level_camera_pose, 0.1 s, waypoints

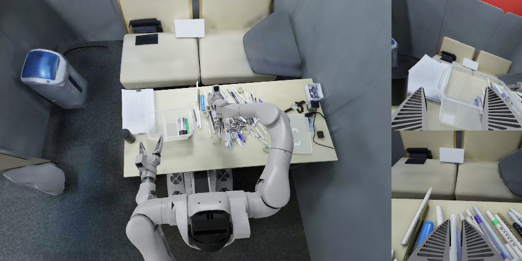R 106 1225 688, -8 74 67, 99 0 13, 23. L -255 1065 307, -8 37 93, 93 -31 21, 119. Camera 1272, -1 95 32, 100 1 0
R527806422492574567599500513023 L436766327492537593593469521119

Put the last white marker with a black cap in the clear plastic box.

R526810422491574567599500514023
